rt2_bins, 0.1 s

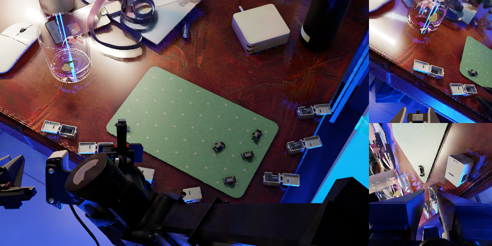R 358 87 24, 81 22 -55, -57 6 -82, 15. L 319 224 62, 86 -29 -43, -11 -91 40, 17. Camera 0 1 704, 52 -2 -85, 1 -100 3

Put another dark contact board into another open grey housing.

0 128 128 130 128 128 129 196 128 128 128 128 128 128 221
